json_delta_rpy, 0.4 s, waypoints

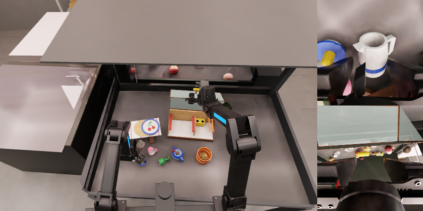R 545 -188 390, 78 9 -62, 0 99 14, 59. L 350 191 25, 35 -10 -93, 55 83 11, 54. Camera -84 30 1219, 57 0 -82, -3 -100 -2

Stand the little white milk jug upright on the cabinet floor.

{"right": {"position": {"x": -46.2, "y": 21.5, "z": 1.0}, "rotation": {"roll": 4.5, "pitch": -5.1, "yaw": 4.3}, "grip": 0.72}, "left": {"position": {"x": -1.2, "y": 0.0, "z": -0.6}, "rotation": {"roll": 0.2, "pitch": 0.1, "yaw": 0.1}, "grip": 0.37}}
